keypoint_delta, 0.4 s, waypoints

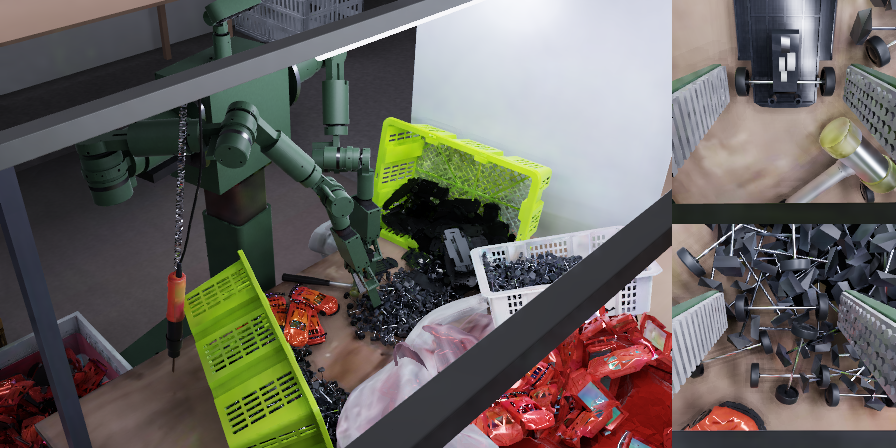R 87 1252 1499, 31 95 -1, 42 -15 -89, 68. L 75 1270 1643, 0 100 0, 51 0 -86, 69. Camera 1292, 0 56 83, 100 0 0

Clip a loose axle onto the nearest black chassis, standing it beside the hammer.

R501505500501498495498500504 L500504500498501504503501496
